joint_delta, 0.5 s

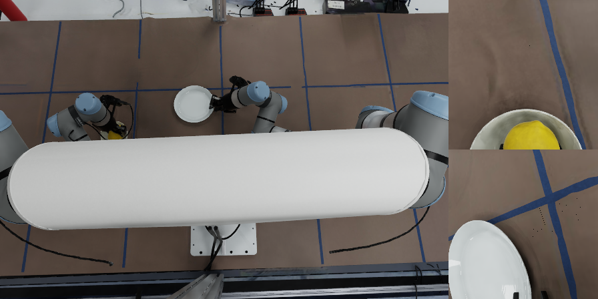R joints 31 -49 69 -30 110 98, 492 25 25, 16 59 -79, -22 -76 -61, 27. L joints -41 -87 -108 -115 -117 -45, 383 452 43, 0 0 -100, -28 -96 0, 55. Camera -150 -18 1437, 30 0 -95, -4 -100 -1

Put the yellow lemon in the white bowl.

R497506487507497501473 L500500502499500500512
